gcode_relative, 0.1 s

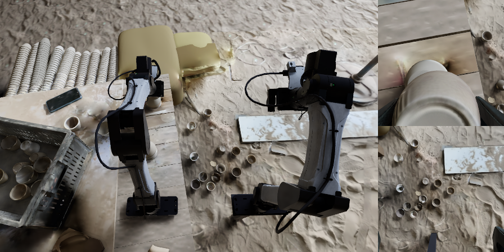R 274 -253 307, 47 0 -88, 0 -100 0, 98. L 481 219 109, 49 -1 -87, -2 -100 0, 65. Camera -115 50 892, 47 1 -88, -1 -100 -2

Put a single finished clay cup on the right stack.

T2 G91 G1 X2.3 Y1.7 Z-0.9 A0.0 B0.1 C0.5 S63.2
